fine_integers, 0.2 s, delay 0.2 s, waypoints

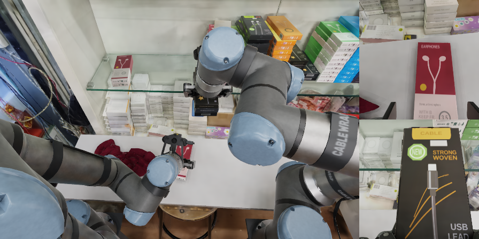R 367 -62 335, 52 0 -85, 1 -100 0, 69. L 275 32 70, 56 -8 -82, -14 -99 0, 88. Camera -119 -6 773, 66 4 -75, 4 -100 -2
36734,-6232,33535,-30232,-172,-8485,6936,27476,3226,6995,29545,-2055,9220,8760

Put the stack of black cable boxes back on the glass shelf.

36738,-6216,33557,-30191,-70,-8558,3097,24088,2971,5578,29397,-2379,9272,8760
